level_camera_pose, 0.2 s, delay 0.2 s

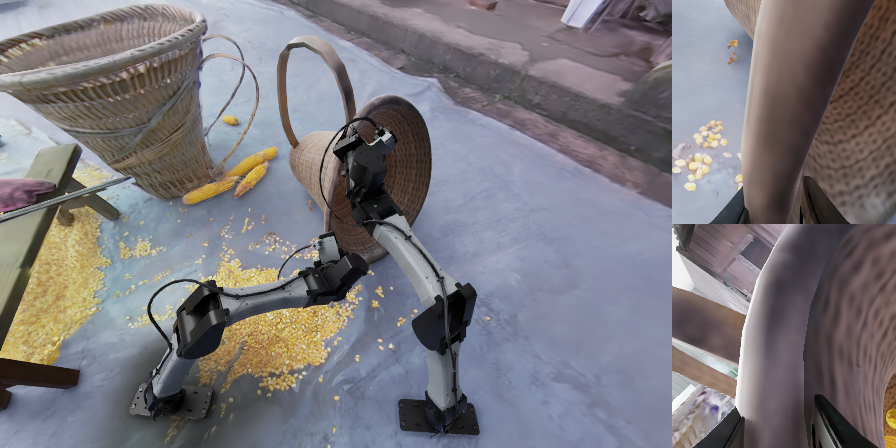R 52 396 623, -5 -19 98, 59 79 18, 28. L 9 712 482, -3 36 93, 94 -31 15, 21. Camera 900, 2 77 63, 100 -2 0
R513599406495481598559579518028 L502678370497536593594469515021

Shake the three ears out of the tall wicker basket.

R528594393504476597547586519000 L500681373491535593597482516000
